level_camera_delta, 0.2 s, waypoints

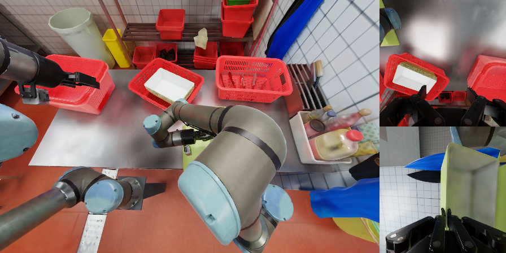R 127 531 207, 98 -21 5, 21 98 1, 6. L -385 346 326, 2 88 47, -100 0 4, 87. Camera 753, -1 91 41, 100 1 0

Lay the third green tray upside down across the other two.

R473522498500500511494
